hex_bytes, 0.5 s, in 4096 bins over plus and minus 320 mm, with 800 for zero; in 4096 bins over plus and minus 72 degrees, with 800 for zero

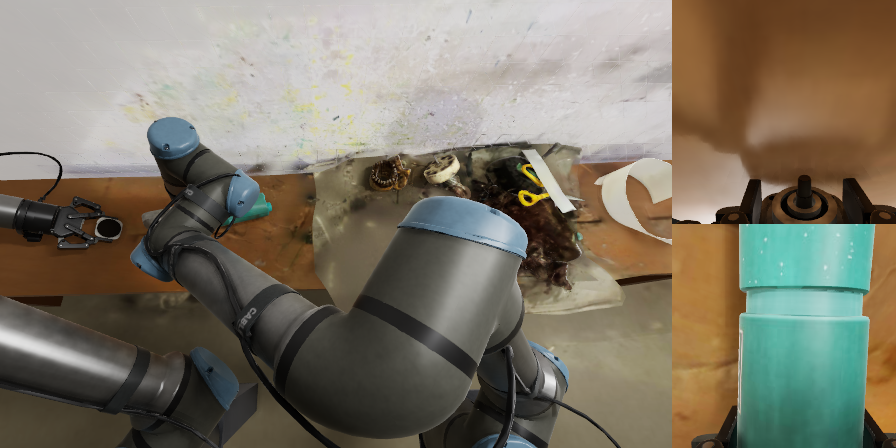R -347 689 265, -25 96 -11, 42 1 -91, 71. L -610 748 256, 74 68 1, -2 0 100, 56. Camera 759, 1 94 35, 100 -1 0

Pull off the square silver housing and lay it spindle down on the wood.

800800800800800800A567F07F77F48017FD7FE001
